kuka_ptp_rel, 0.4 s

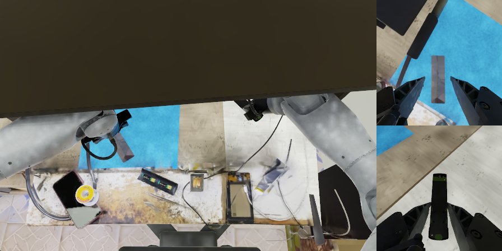R joints 126 44 -145 -77 36 43 24, 498 -194 20, 36 33 -87, 67 -74 0, 32. L joints 34 -33 -8 -106 -144 3 74, 381 230 58, 16 11 -98, 56 -83 0, 54. Camera 93 2 837, 38 0 -93, 0 -100 0

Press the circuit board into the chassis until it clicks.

R: PTP_REL {A1 1.83, A2 -1.08, A3 -2.43, A4 -0.86, A5 2.64, A6 0.26, A7 -1.32}
R: GRIP(51.8)
L: GRIP(54.7)
